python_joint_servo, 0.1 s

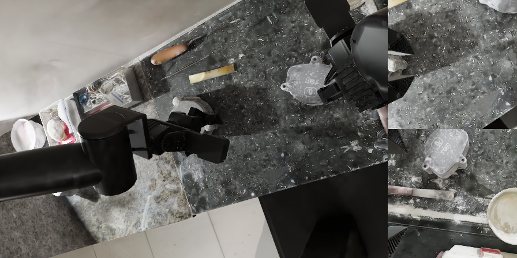R joints 53 -124 -16 -122 -138 24 -34, 290 -296 141, 0 0 -100, 14 -99 0, 103. L joints 87 159 50 -114 37 44 -26, 303 51 72, -5 -8 -100, -84 54 0, 33. Camera 246 -295 851, 9 45 -89, -31 -83 -46
right.servo_j([0.920, -2.165, -0.286, -2.133, -2.409, 0.417, -0.587])
right.gripper.move(0.103)
left.servo_j([1.513, 2.771, 0.879, -1.992, 0.644, 0.765, -0.453])
left.gripper.move(0.033)

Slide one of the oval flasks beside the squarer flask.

left.servo_j([1.525, 2.775, 0.875, -1.981, 0.638, 0.764, -0.446])
left.gripper.move(0.032)
